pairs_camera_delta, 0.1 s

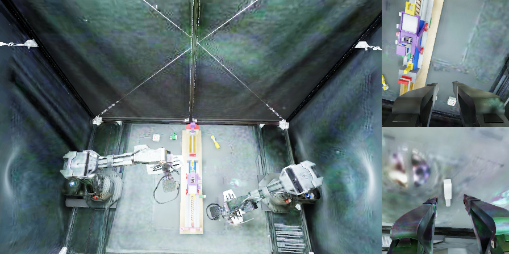R 225 408 1099, 21 36 91, -28 -87 41, 33. L -105 186 958, -2 41 91, -97 23 -12, 21. Camera 1216, 2 -45 -89

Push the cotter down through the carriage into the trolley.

R: position x=+5 y=+4 z=+11 rotation rx=+0.1 ry=+0.3 rz=-0.6 grip=-1 | L: position x=+0 y=+0 z=+0 grip=-1
